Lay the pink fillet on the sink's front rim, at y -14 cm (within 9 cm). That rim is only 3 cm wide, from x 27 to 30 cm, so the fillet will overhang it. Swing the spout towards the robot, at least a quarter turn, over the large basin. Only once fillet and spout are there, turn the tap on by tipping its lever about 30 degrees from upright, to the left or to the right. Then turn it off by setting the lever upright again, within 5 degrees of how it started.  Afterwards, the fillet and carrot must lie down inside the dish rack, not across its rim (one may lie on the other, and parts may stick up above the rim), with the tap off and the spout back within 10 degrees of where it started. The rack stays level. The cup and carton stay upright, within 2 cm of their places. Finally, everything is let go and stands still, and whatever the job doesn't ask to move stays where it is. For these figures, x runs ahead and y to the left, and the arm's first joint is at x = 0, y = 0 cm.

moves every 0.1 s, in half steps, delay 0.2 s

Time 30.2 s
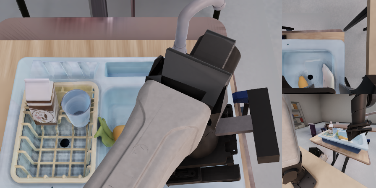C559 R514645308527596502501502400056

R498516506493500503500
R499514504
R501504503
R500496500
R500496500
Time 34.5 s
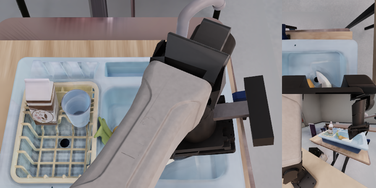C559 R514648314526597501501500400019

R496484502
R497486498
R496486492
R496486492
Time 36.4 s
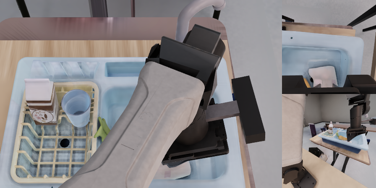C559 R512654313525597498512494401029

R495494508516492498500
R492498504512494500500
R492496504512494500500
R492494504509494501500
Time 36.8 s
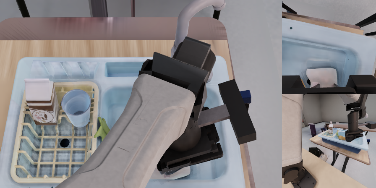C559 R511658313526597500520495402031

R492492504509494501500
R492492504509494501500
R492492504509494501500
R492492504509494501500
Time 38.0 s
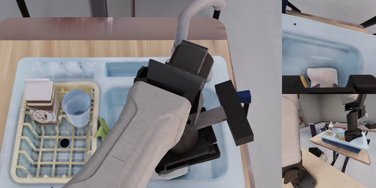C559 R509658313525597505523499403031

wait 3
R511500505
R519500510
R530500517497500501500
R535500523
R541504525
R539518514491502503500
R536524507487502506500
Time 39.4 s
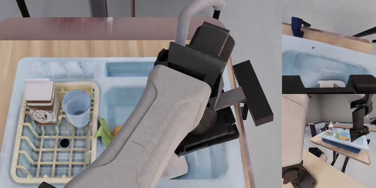C559 R518655321528595510525503403031

R472436455483506511526
R474456471486504507531
R482472491492504504514
R490484501496504502509
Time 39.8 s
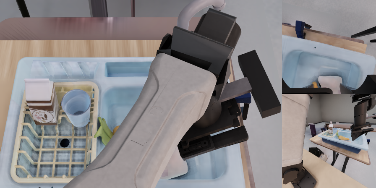C559 R517648319527596508525501403062

R493492500496504502500
R495498497495506504500
R496500492495506504500
R496500495495506504500
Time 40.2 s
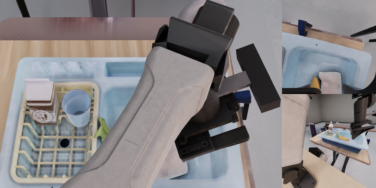C559 R516646320527596508526501403074

R497500493495506504500
R498500496495506504500
R498506496496504502500
R499512497496502502500
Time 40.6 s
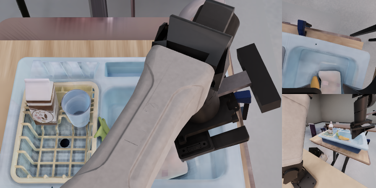C559 R516644319526596508524501403074

R499516497
R499514497
R499514497
R499510497
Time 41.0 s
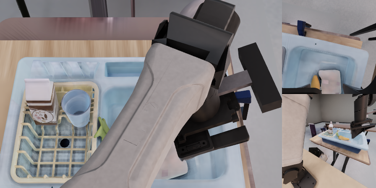C559 R516644319526596507523501403074

R499506497
R499504497
R499506497
R489512495500496500493
R477516492503494499493
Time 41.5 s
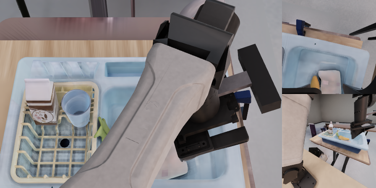C559 R516645319526596506523500403074

R473522497508492496487
R473512511518490490487
R489502524525492488487
R503500528528496487487
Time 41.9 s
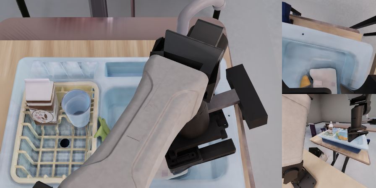C559 R511654314522598498525492403054

R510496528524498489487
R508496520519498493493
R508492520516498494495
R508496517514498493494
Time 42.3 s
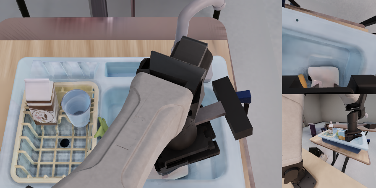C559 R508659313522597501527495404036

R508496510511498495500
R507494507508498496500
R513494509505502496500
R519496510505504496500
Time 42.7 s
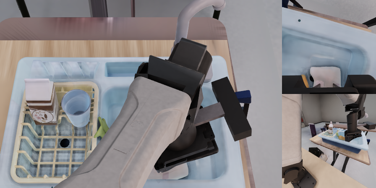C559 R508659314523597504527498404028

R528496516505504496500
R533496522505506496500
R542496527505508496500
R548496529506510494500
R551496528506510494500
R549498527504512493500
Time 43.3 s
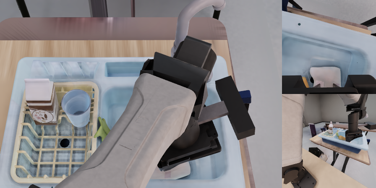C559 R510659315522597503526497403028

R550498530507512493500
R550498533507510493500
R542498527507508493500
R537498524507506493500
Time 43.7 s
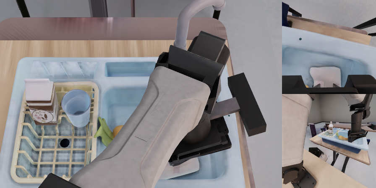C559 R514659317522598502522497403028

R528498519507506493500
R527498518507504493500
R527498518507504493500
R527498518507504493500
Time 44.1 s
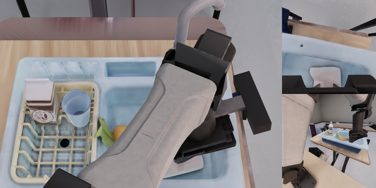C559 R516659318522598502521497402028

R525498516507504493500
R521498516507502493500
R517498514504502493500
R513498513504500493500
R508498510
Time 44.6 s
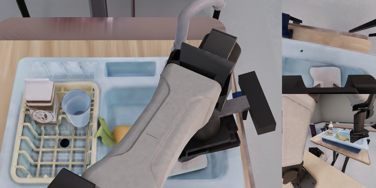C559 R518659319523597503520498402028

R504500505
hold
hold
R493500496
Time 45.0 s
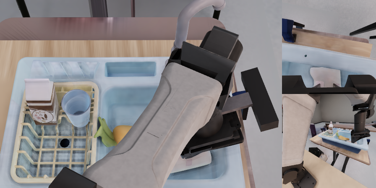C559 R519659320526596505519500402028

R492500495
R493500493
R491500492
R493500493
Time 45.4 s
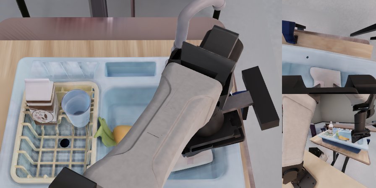C559 R520659321527596506519500402028

R493500493
R488500492
R487500491
R487500491
R488500492
R487480484
R483460479495500504500
R475430469493498503528
R468402458492496502528
R475406476498494499533
R482418502506494494514
R489438510508494496509
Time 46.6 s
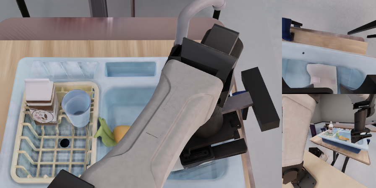C559 R518654318525597501519497402064

R491456503505496496500
R493462496
R493464496
R493464496
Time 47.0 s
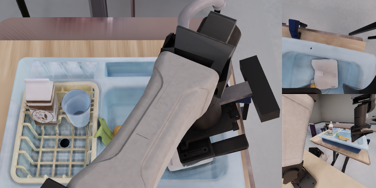C559 R517651319526597504521499402074

R493464496
R493466496
R497470498
R499478497
R501488498
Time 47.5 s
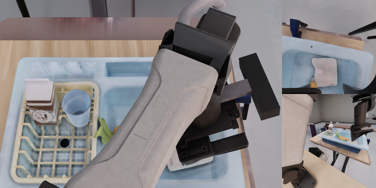C559 R516648319526596505521499402074

hold
R500504500
R500504500
R500504500
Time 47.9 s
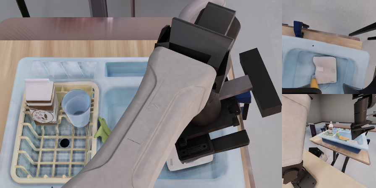C559 R517646319527596506521500402074

R500504500
R500504500
R500504500
R500504500
R500504500
R500504500
R514522512502496497500
R528538523505494492500
R536554529508492488500
R543566533510492488500
R527568520504496493500
R515564510501500498500
R511556505
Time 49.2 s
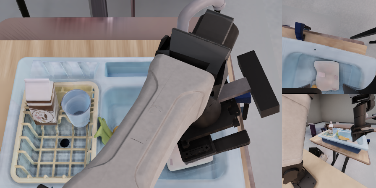C559 R519651321530595509524501403074

R509554504
R509550501497500501500
R508550498496500502500
R507544497
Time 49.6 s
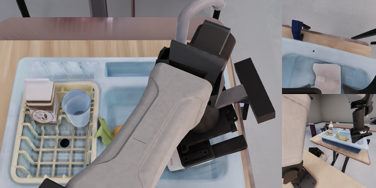C559 R519656321530595509525501403074

R508540498
R509536501
R509534501
R509534501
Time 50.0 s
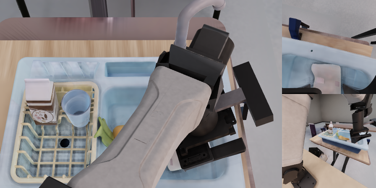C559 R519657321530595509525501403074

R508534498
R508532498
R507524497
R504510501
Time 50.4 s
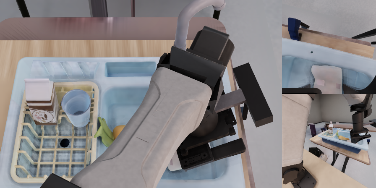C559 R519660320530595508525500403074

R503506502
R503506502
R503506502
R503506502
R502506501
R503506502
R503506502
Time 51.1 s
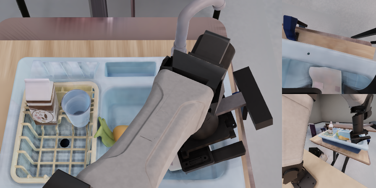C559 R519661320529595507525500403074

R503504502
R503504502
R502504501
R502504501500502500493
R502502501500502500493
R501502503500502500487
R499502504500500500487
R499502504500502500487
R498502503500502500487
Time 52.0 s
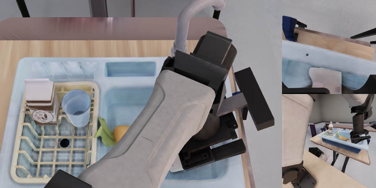C559 R520661320529595507525500403059

R498502503500502500493
R498502503500502500487
R498504503500502500493
R498502503500502500493
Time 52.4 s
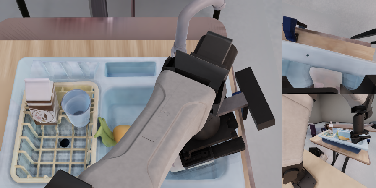C559 R520661320529595507525500403052

R497480493504500498493
R494456484505500496490
R487434472503500499490
R481414459500502500490
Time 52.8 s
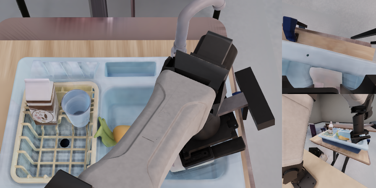C559 R520661320530595508525500403052

R468378443493502503490
R456344433489500505490
R455336437497510501490
R452346438505518496490
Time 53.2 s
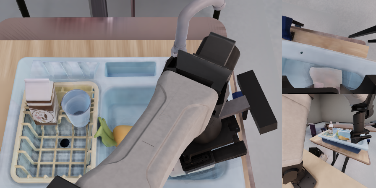C559 R519657317528596504524497403052

R443384422511536495490
R443414415514552493490
R447450424515546495490
R454474443513534494490
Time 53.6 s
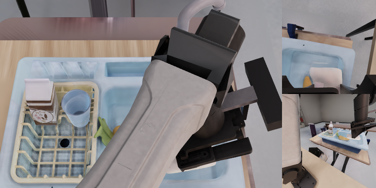C559 R516642311530595505515500401052

R464502460503518499490
R469520470494504501490
R479504484
R484488492
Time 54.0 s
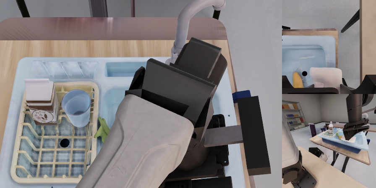C559 R511643302530595500501500400052

R487476498505500496490
R487476498
R486476496
R484476495
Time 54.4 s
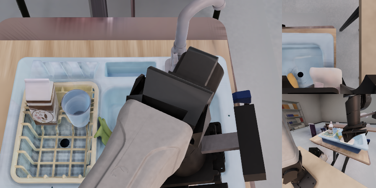C559 R510646301529596499501498400052

R487476494
R491476492
R495480489
R496486488
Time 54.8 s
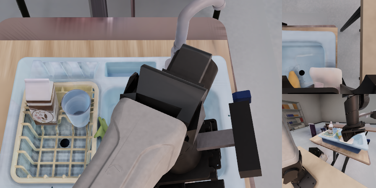C559 R509645302530595500502499400052

R497494491
R497500493
hold
hold
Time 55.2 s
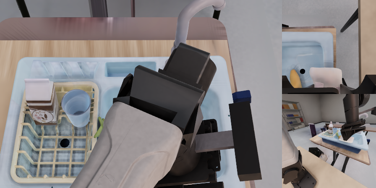C559 R509643300531595500501500400052

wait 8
R503508509503500499490
R506514516507500497490
R503522509503500499490
R501530503500500500490
R499528502
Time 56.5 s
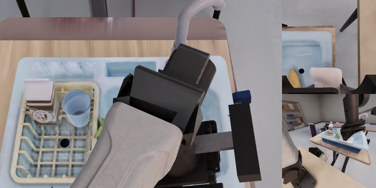C559 R508643300531595500501500400052

R501520506
R503514509
R505512511
R503512509
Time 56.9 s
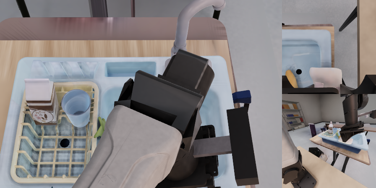C559 R508645299530595499501499400052

R503512509
R503512507
R501510506
R501506503
R501504503
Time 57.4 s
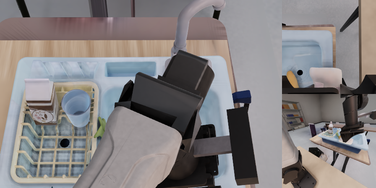C559 R508646300531595500501500400052

hold
hold
hold
hold
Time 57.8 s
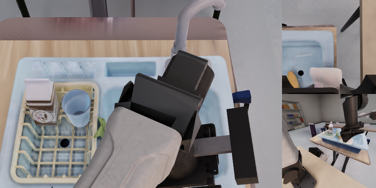C559 R509646301531595501501500400052

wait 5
R503500495
R509500494500504500490
R509502494
R506502494
R503502495
R503502495
R505502496500502500514
R504500498
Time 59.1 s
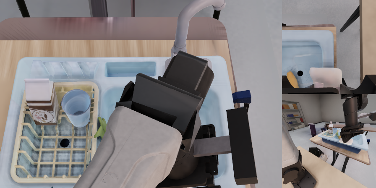C559 R509647301531595500501500400052

R504500498500502500496
R504500498500502500487
R504500498
hold
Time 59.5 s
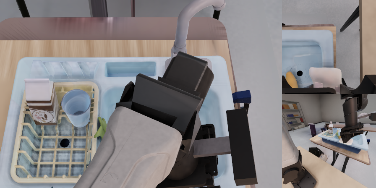C559 R509647300531595500500500400054

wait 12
R503500499
R504500498
R504500498500500500506
R503500499500500500506
